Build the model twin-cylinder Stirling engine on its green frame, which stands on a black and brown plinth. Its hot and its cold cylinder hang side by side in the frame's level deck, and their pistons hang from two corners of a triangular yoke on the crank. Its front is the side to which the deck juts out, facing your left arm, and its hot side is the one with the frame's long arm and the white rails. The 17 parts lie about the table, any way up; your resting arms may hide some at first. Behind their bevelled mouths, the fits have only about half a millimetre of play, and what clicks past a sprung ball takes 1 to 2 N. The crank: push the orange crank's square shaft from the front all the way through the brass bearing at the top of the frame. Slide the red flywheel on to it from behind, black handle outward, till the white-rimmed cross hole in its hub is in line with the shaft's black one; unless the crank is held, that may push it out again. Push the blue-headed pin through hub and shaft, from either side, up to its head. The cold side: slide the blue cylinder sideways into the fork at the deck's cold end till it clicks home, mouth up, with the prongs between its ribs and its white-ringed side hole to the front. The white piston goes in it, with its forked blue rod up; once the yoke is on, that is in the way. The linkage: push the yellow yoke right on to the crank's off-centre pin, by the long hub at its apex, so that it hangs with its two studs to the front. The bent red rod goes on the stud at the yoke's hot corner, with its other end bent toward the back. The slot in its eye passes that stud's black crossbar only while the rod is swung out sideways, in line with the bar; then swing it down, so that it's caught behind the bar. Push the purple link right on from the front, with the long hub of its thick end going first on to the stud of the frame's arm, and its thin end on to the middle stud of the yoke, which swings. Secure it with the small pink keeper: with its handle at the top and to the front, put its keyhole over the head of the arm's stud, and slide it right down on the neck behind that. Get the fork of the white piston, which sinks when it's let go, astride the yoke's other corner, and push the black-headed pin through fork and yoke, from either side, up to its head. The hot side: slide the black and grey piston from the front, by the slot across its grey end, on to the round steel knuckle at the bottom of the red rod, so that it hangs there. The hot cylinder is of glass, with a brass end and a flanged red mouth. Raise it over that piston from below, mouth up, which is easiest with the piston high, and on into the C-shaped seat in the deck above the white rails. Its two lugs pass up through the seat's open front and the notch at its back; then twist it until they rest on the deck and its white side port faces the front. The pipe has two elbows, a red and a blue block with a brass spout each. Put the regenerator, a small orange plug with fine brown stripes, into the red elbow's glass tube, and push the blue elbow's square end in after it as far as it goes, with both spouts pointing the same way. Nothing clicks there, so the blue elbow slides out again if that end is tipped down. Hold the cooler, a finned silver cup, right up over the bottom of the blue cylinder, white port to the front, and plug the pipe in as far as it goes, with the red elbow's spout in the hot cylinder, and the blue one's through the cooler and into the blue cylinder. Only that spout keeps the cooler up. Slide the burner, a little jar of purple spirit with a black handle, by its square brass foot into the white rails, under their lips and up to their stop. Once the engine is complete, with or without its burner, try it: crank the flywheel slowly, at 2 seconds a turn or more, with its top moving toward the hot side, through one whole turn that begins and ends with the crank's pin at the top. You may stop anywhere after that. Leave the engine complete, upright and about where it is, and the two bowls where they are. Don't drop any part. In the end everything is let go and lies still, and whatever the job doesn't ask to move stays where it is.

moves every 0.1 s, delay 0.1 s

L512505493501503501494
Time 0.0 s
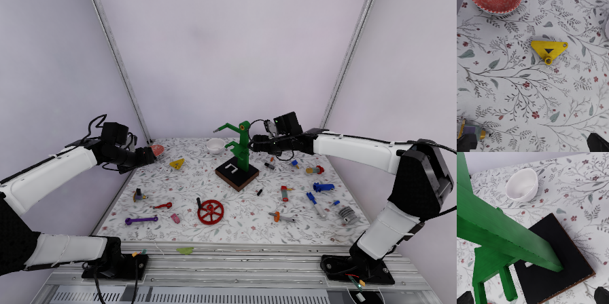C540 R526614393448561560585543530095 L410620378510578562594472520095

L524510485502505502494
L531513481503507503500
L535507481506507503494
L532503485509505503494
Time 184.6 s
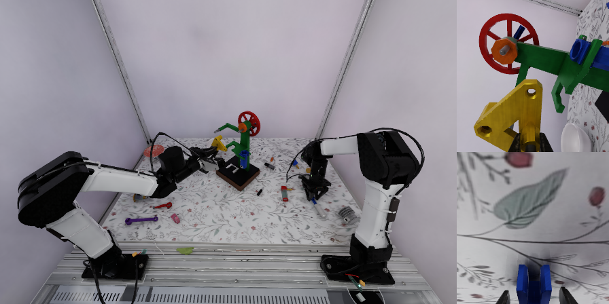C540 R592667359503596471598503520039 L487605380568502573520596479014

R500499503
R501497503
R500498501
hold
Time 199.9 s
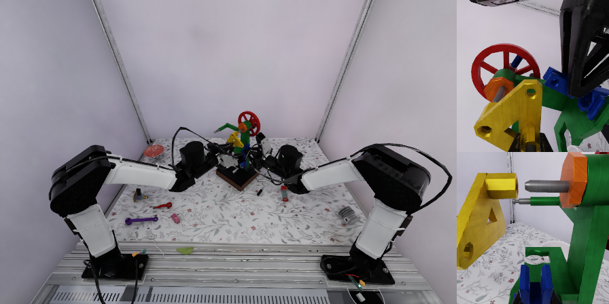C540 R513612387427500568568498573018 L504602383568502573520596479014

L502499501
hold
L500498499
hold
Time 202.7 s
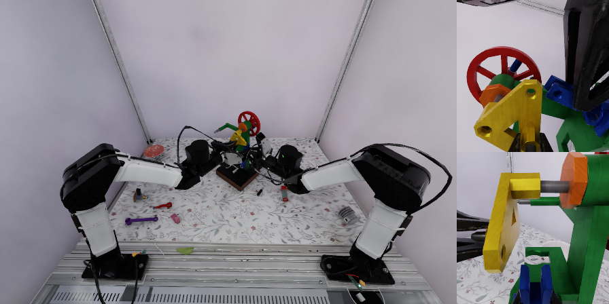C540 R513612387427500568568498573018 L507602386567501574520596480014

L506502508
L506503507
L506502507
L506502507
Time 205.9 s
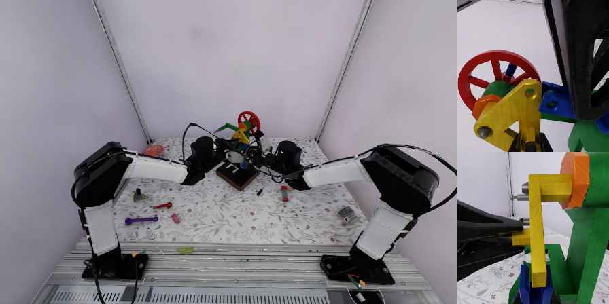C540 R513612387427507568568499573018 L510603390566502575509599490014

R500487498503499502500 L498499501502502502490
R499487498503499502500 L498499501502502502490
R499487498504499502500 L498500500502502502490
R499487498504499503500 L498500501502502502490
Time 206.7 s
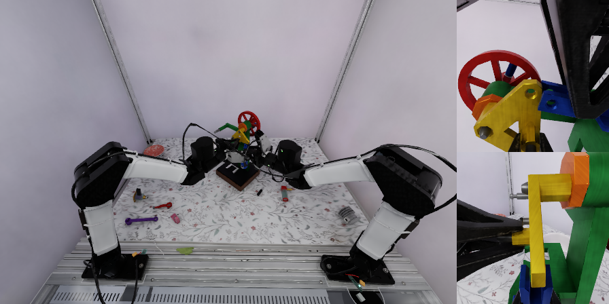C540 R513611387427509568568499573018 L510603390566502575509599490014

R499488499504499503500 L498499500502502502490
R499489499504499503500 L498499501502502502490
R499489499504500503500 L498500501502502502490
R499489499504500503500 L498500501502502502490
R499489499503500502500 L498500501502502502490
R500489500504500502500 L498499501502502502490
R500489500503500502500 L498499501502502502490
R499489500503500502500 L498499501502502502490
R499489500503500502500 L498500501502502502490
R499489500503500502500 L498500501502502502490
R500493500503500502500 L499500501502502502490
R500497501502500502500 L499500500501502502490
R501500501501501502500 L499500500501502502490
L499500500501502502490
R501498501502501503500 L499500501502503503490
R501497501503501504500 L498500501502504504490
R500495502504501505500 L498500501503505504490
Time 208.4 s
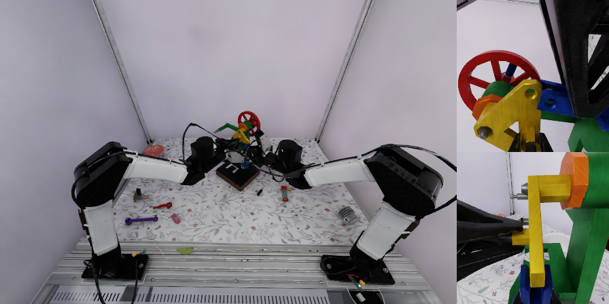C540 R514611387427509568568499573018 L510603390566502575509599490014

R500493502506501506500 L498500501504506505490
R500500502504501504500 L498500501503505505490
R500507502502501503500 L498500500503504504490
R500507502502501503500 L498500500502503504490
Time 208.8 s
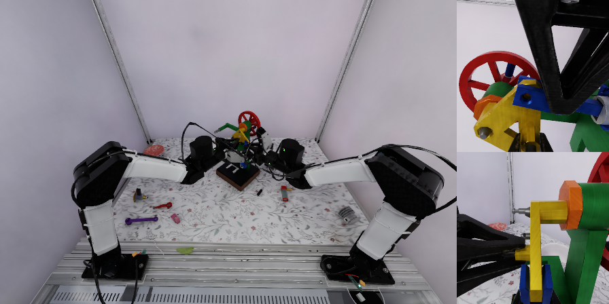C540 R514607387427503568568498573018 L510603391568502574507599491014

R500507502502501504500 L498500500502503504490
R500507502502501504500 L498501500502503504490
R500507502502501504500 L498501500502503504490
R500507502502501504500 L498501500502503504490
R500507502501501503500 L498500500502503503490
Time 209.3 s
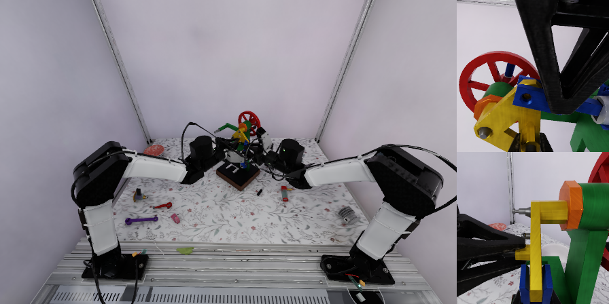C540 R513607387427502568568497573018 L509603391568502573507599491014

R500506502501501503500 L498501500502503503490
R500506502 L498500500502503503490
R500506502 L498501500502503503490
R501505502 L498501500501503503490
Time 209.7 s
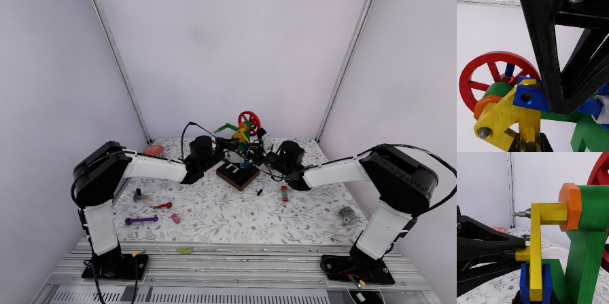C540 R513607387427498568568497573018 L509603391568502573506599492014

R501505501 L499501500501503503490
R501506501 L499501500501503502490
R501506501 L499500500501503502490
R501506501 L499500500501503502490
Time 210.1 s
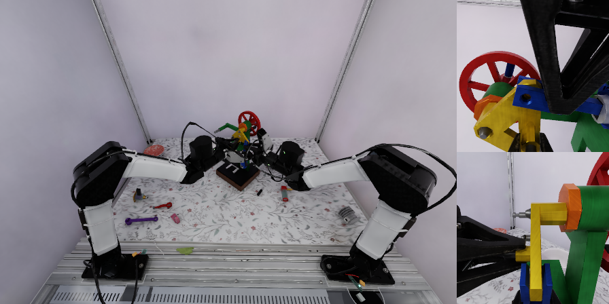C540 R513607387427497568568497573018 L509603391568502573506600492014

R501505501 L498500500501503502490
R501505501 L498500500501503502490
R501506501 L499501500501503502490
R501505501 L498501500501503502536
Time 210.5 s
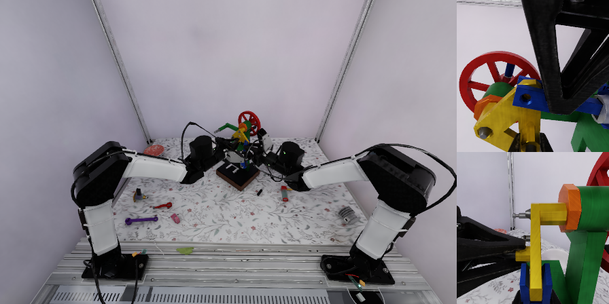C540 R513607387427497568568497573018 L509603391568502573506600492014

R501505501 L498501500501503502536
R501506501 L498500500501503502531
R500508501497500498500
R500509501497500498500
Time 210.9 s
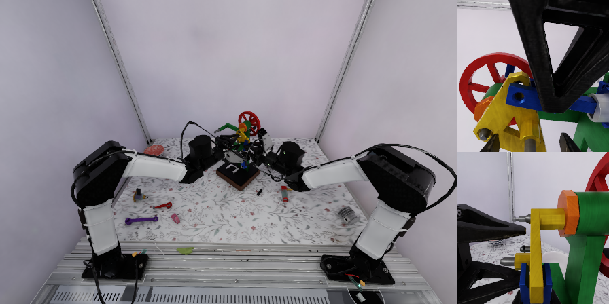C540 R513606387427495568568497573018 L509603391570502572504600493048

R500509501497500498500
R500509502497500498500
R500509501497500498500 L497500496499498499500
R500508501497500498500 L495500492498496498500
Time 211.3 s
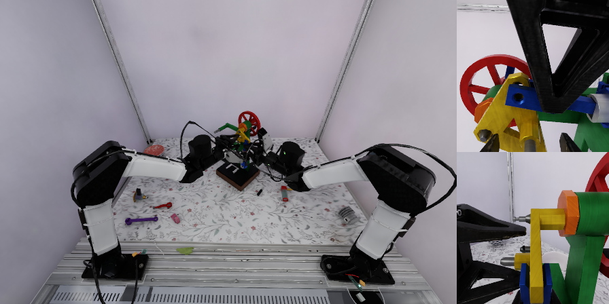C540 R513606387427495568568497573018 L509603391570502571504600494049

R500508501497500498500 L491500487498496498500
R500508501497500498500 L486501483498497498500
R500508501497500498500 L485500478496497496500
R500508501497500498500 L487499475494497494500
R500508501497500498500 L496501474487495489500
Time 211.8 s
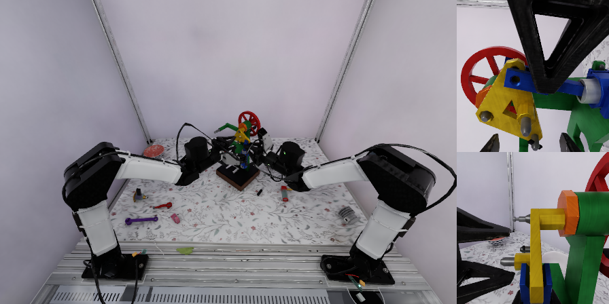C540 R513606387427495568568498573018 L505603388569503573503600492049

R500508501497500498500 L502505475482493486500
R500506501 L506513477477491484500
R501502501 L506522479474490485500
R501500501 L503528480473490485500
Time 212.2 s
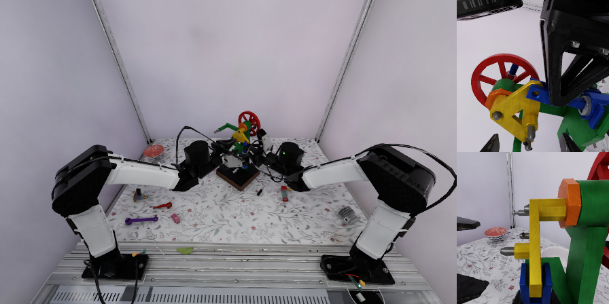C540 R513608387427498568568499573018 L507602381567504574516597480049

L502529480473489485500
L502532480473489485495
L502536479472489485495
L502540478472489485495
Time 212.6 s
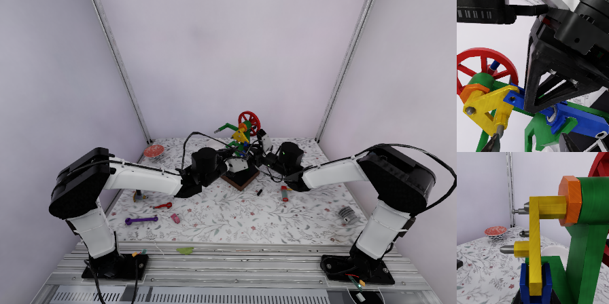C540 R513608387427499568568499573018 L510607375563512577531587461046

L502545479472488485500
L503550479472488486500
L504556480472488487500
L505562481471489488500
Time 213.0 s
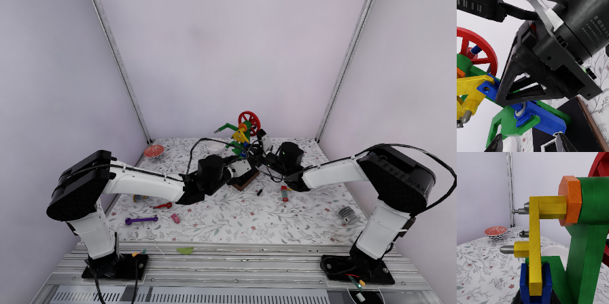C540 R513608387427499568568499573018 L513613369560519578548569446043

L506562481472489488500
L507561482472489488500
L509559482473488487500
L512557484474488487495
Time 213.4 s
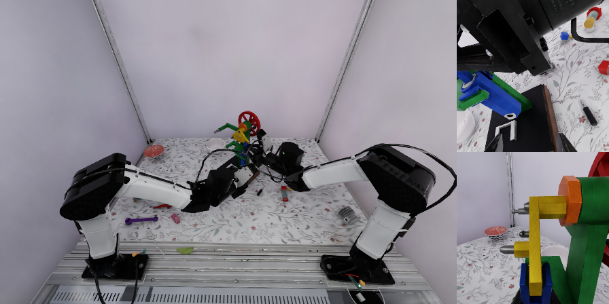C540 R513608387427499568568499573018 L515627364557531576559548435043

L514554486474488486495
L515550489476489486500
L513546491478490487500
L512541491481491489500
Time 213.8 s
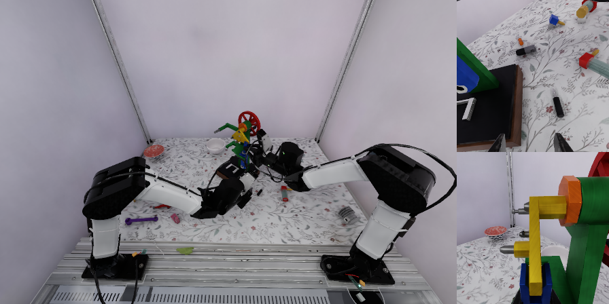C540 R513608387427499568568499573018 L520641361555541573570524433039

L509530491486494493500
L509526491489495495500
L508523493490496496500
L509525494491497497500
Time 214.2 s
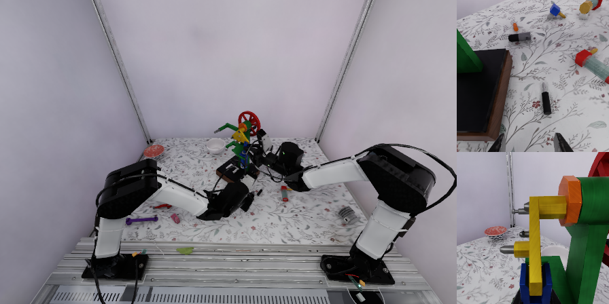C540 R513608387427499568568499573018 L522647361555544571576509436039

L507527493491497498500
L505526494492497499500
L504524494493497500500
L505522495493498500500
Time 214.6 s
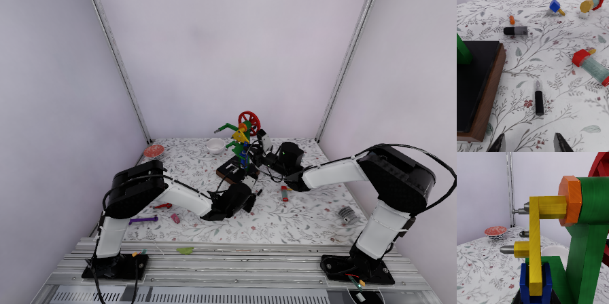C540 R513608387427499568568499573018 L525650361555546569578501437039

L504522495494498500500
L503521495494498500500
L501519494496498501500
L500516495497498502500
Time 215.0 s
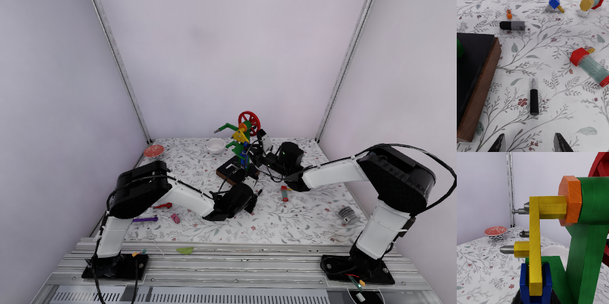C540 R513608387427499568568499573018 L526653361556547568578496438039

L500514495498499502500
L499514496498499503500
L499514495498499503500
L499513495498499503500
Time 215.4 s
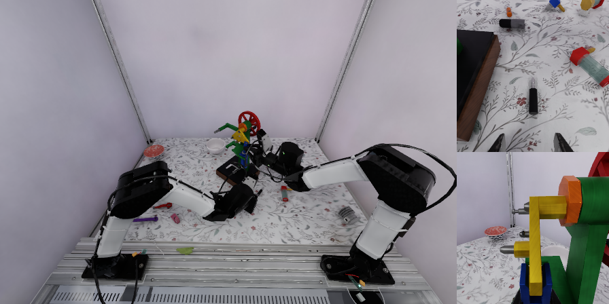C540 R513608387427499568568499573018 L526654361556548568579495438039

L499509496
L500504497
hold
L499498501
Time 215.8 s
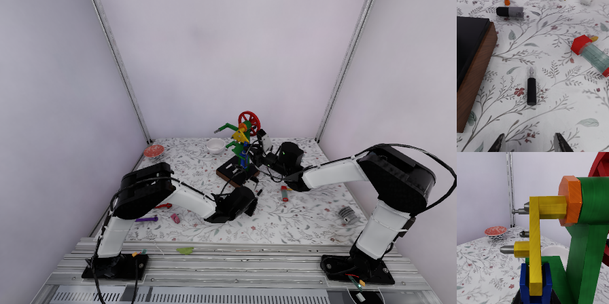C540 R513608387427499568568499573018 L526657359555551566579496438039

L499499502
L498499501
hold
hold
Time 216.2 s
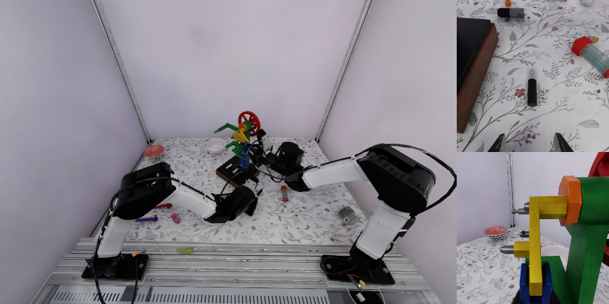C540 R513608387427499568568499573018 L526656360554550567579496439039

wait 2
L507507509
L513513515501500500500
L517517520
L514515516
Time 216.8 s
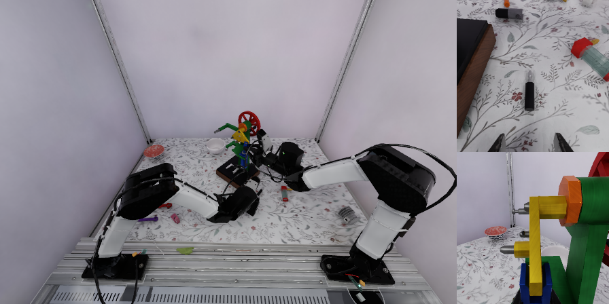C540 R513608387427499568568499573018 L529658361554550567579496439039

L510509517
L510502519
L510501519502501498500
L508504516
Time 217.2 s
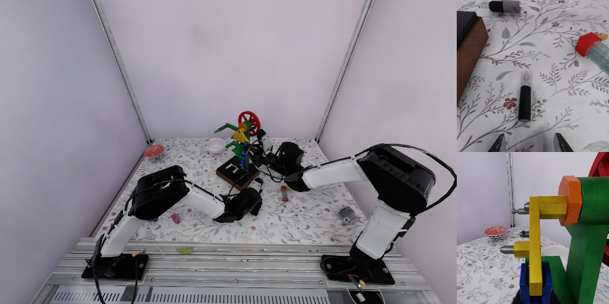C540 R513608387427499568568499573018 L532663364553550568580497440039

L506505514
L507504513
L508501513
L508500514
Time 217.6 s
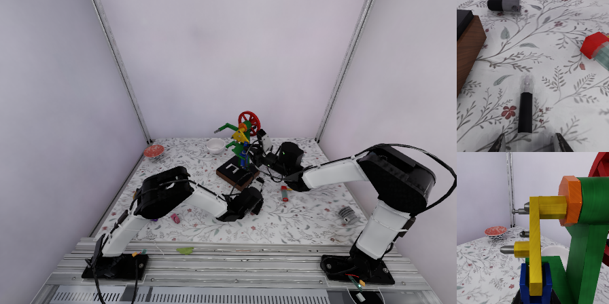C540 R513608387427499568568499573018 L533665366553551568580498440039

L507501512
L505500511
L502500508
L501500507
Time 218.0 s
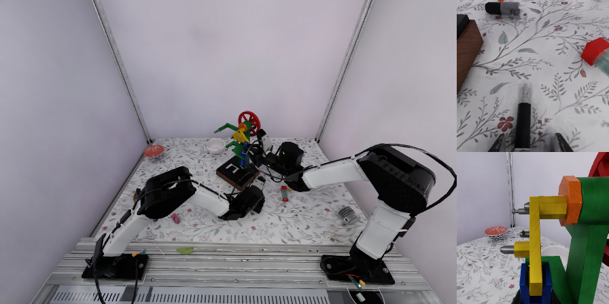C540 R513608387427499568568499573018 L535665368553550568580497440039

L501500507
L501500507
L501500506
L501500504
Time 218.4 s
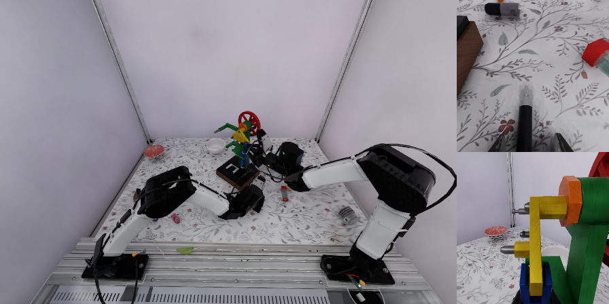C540 R513608387427499568568499573018 L535665369554550568579497439038

hold
hold
hold
L500500500500500500461
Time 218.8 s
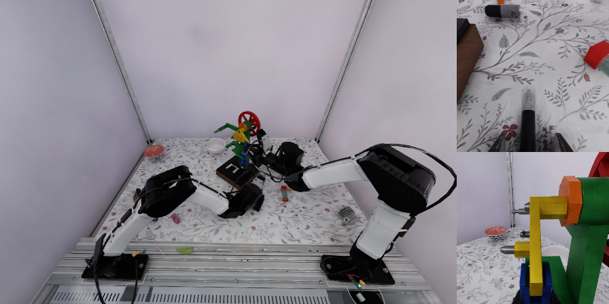C540 R513608387427499568568499573018 L535665370555549568579497439038

L500500499500500500461
L500500500500500500479
L499500500500500500489
L499500500500500500489
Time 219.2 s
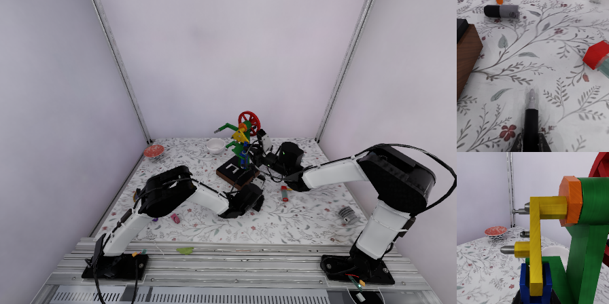C540 R513608387427499568568499573018 L536665370555549568579497438011

L499500500500499500489
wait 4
L500492500
L500484500
L486481496500500500490
L472477492
L470478492
L468470492500501499490
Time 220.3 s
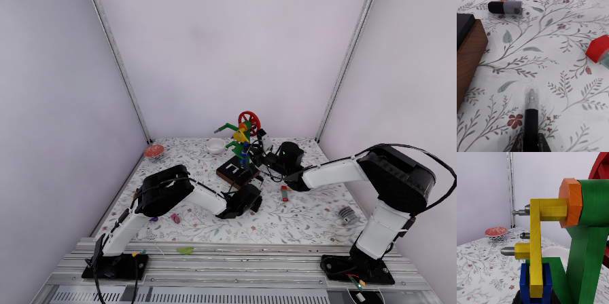C540 R513608387427498568568499573018 L531665368554551567579498438011

L469465492501502497490
L466464490501502497490
L467449488502503496490
L470437488502503495490
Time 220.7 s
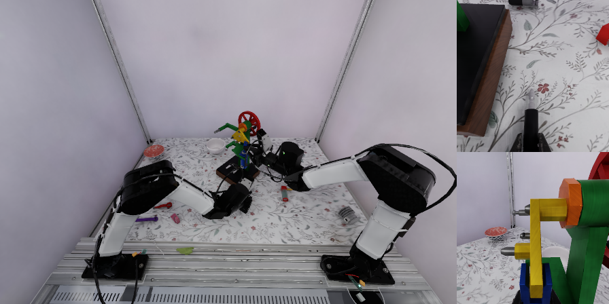C540 R513608387427498568568499573018 L520660365553553566579499438011

L472428488502504496490
L473426489501504498490
L476431490500504500490
L476441491498504504490
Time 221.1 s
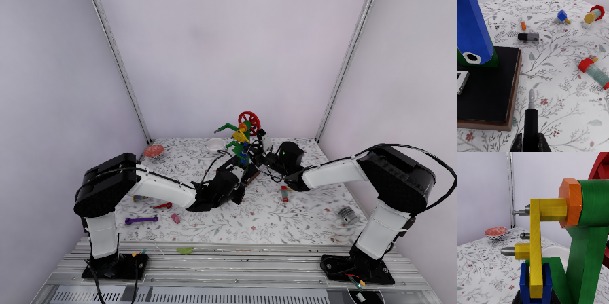C540 R513608387427498568568499573018 L514638363558547567577495437011

L480445494497504506490
L485441499498504505490
L488435507499504504490
L489435512499504503490
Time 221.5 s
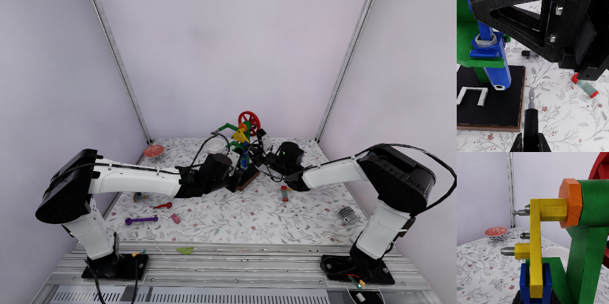C540 R513608387427498568568499573018 L510619363559548565576495435011

L490445525499504504490
L490456534498505504490
L491477524498505505490
L496498510497505506490
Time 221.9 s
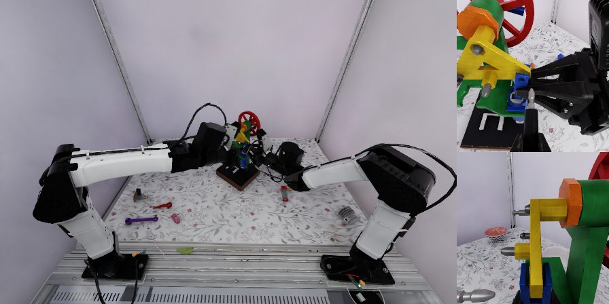C540 R513608387427498568568498573018 L508598374559545567576495436011

L500515494496506507490
L502513491497505505490
L502506492498504503490
L502503493499504502490
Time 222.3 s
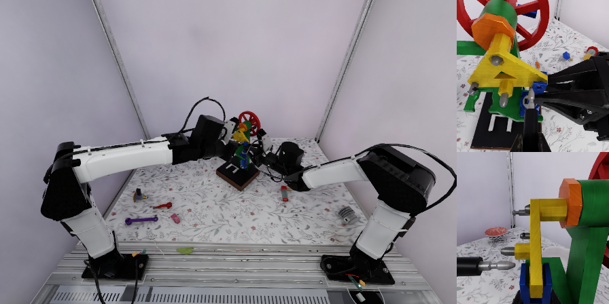C540 R513608387427498568568498573018 L506599376558549565576496435011

L502502495499503501490
L502500496
L501499497
L501499498
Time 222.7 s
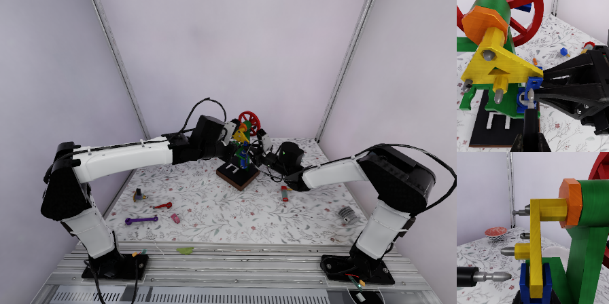C540 R513608387427498568568498573018 L507600375559550563574497433011

L500498499
L500498499
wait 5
R500500499502500500500 L502499501503500500490
R499498498503499501500 L505500502506501500490
R500498498503499501500 L505500502506501500490
L504501503504500500490
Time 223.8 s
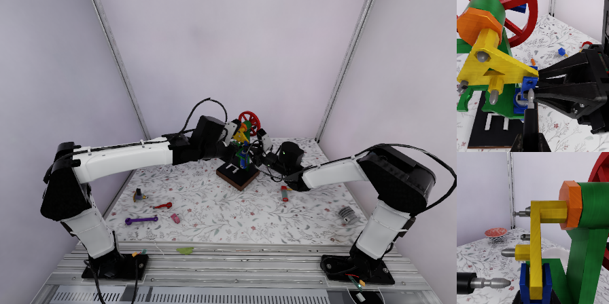C540 R513607387427498568568498573018 L508600374560550562573498431011

L501501504
R499501498 L500501504
R499501498 L500501504
R500501498 L500501504
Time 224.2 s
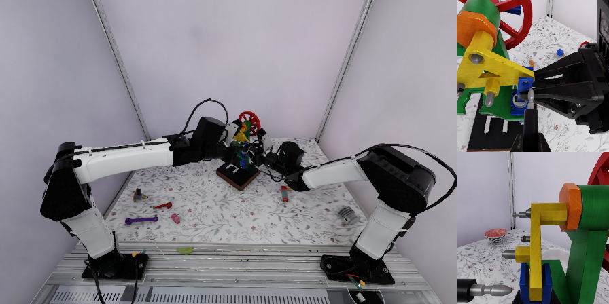C540 R513607387427497568568498573018 L508600374561549563572499431011

R500501499 L500502504
L500503503
R500502499 L500504502
R500502499 L501505501
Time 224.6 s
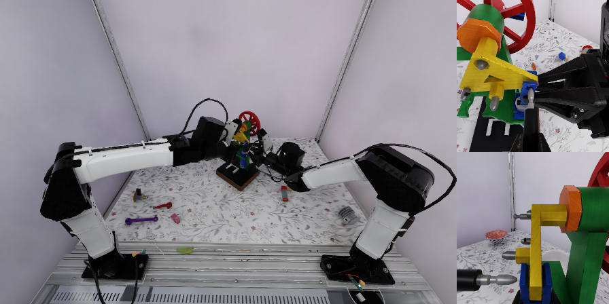C540 R513607387426495567568497574018 L508599375561547564573500431011

R500502500 L501505500
R500503500 L501505500
R500503500 L500504500
R500503500
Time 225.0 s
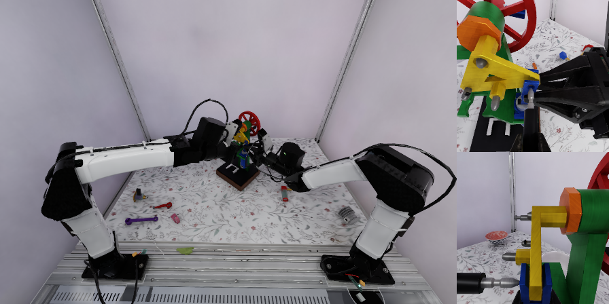C540 R513606387426495567568497574018 L508600375560547564573500432011

R500503500
R500503501
R500503500
R501502500500501501500 L500498499502500502490
R502500500501501503500 L500497498503500504490
R503500501501501502500 L500497498503500504490
R502500501 L500497499502500503490
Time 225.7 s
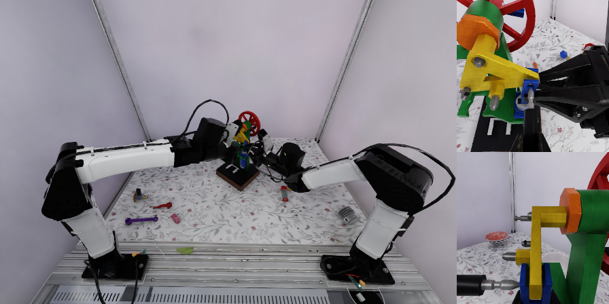C540 R513606387426494567568497574018 L509600375560547565573502431011

R502500501 L499497501
L498497501
L499497501
L499496501
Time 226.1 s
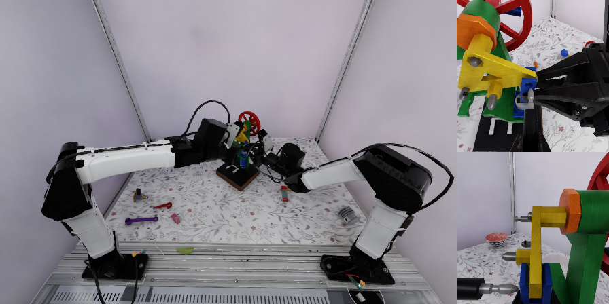C540 R513606387426493567568497574018 L509601375559548565573504431011

L500495501
L500494501
L500495501
L500497500
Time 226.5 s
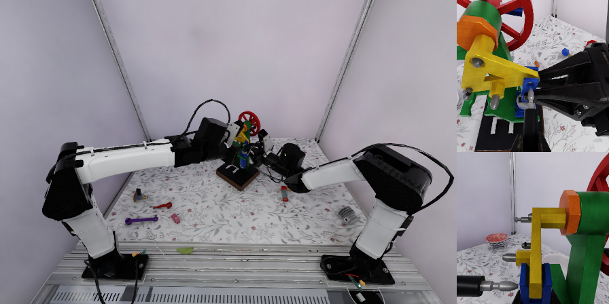C540 R513606386426492567568497574018 L509600375558548565573505432011

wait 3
L500498500
L500496500502500500490
L500496500
L500497500
L500497499
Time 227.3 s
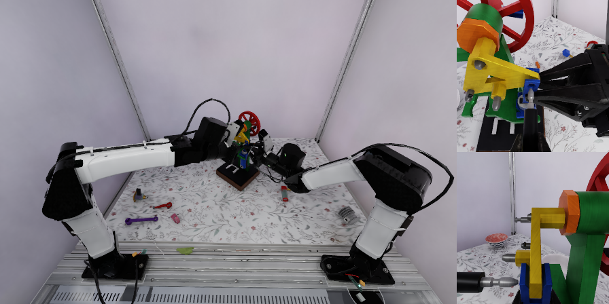C540 R513606387426492567568497574018 L508600375558548566573505432011

L501497499
L501497499
L501497499
L501498499
L500498500
L500497500
L500498500
L500498500
L500498500
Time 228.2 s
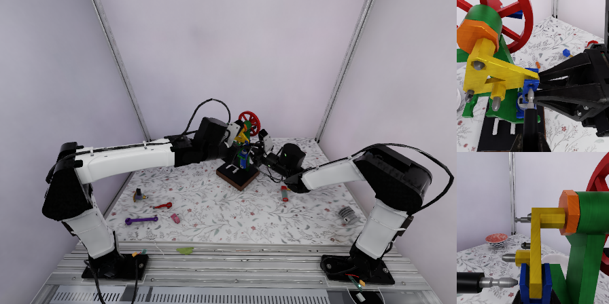C540 R513606387426492567568497574018 L509600375558548566573506432011

hold
hold
hold
hold
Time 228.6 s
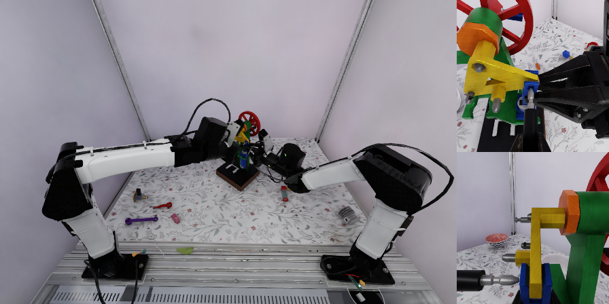C540 R513606387426492567568497574018 L509599375558547566573506432011

L501500502
L502500505
L503500505499500499490
L505499507
L507500509
L507502508
L506506506
L505509504
